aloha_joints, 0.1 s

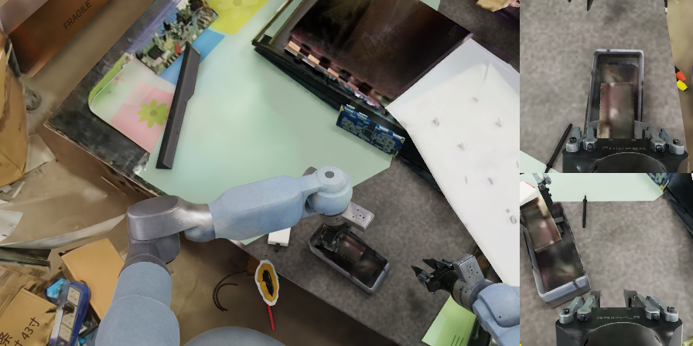R joints 15 47 -88 81 65 -17 -14, 509 -128 396, 23 44 -87, 89 -46 0, 32. L joints 23 -63 25 -79 24 35 71, 455 63 381, 0 -26 -97, -100 2 0, 50. Camera 100 73 1669, 29 19 -94, 56 -83 0
[0.401, -1.100, 0.430, -1.388, 0.414, 0.611, 1.243, 0.49, 0.261, 0.822, -1.543, 1.408, 1.134, -0.291, -0.243, 0.31]

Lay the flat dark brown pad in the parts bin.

[0.366, -1.199, 0.482, -1.326, 0.440, 0.605, 1.245, 0.35, 0.261, 0.822, -1.543, 1.408, 1.134, -0.291, -0.243, 0.31]
